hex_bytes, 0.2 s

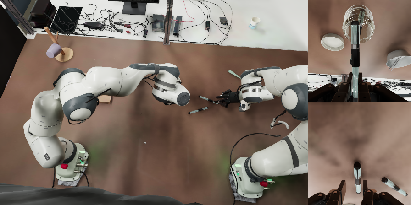R 450 1127 556, -59 77 25, -40 -1 -92, 33. L 91 986 615, -14 71 69, -98 -2 -18, 12. Camera 1168, 1 90 43, 100 -1 0

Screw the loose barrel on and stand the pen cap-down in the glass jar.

7E77F47E58067F7801A137997C882990B6BD8DAFFF
